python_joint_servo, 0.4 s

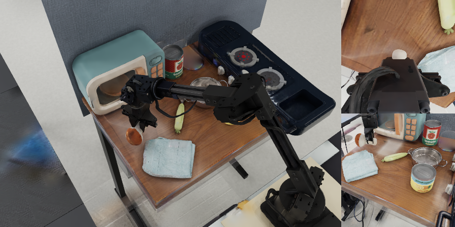R joints 25 39 -14 -1 65 83, 382 174 44, 0 -1 -100, -86 -51 1, 17. Camera -85 380 790, 49 -32 -81, -54 -84 0
arm.servo_j([0.433, 0.676, -0.249, -0.021, 1.134, 1.457])
arm.gripper.move(0.017)

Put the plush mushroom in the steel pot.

arm.servo_j([0.304, 0.579, -0.171, -0.024, 1.148, 1.350])
arm.gripper.move(0.010)
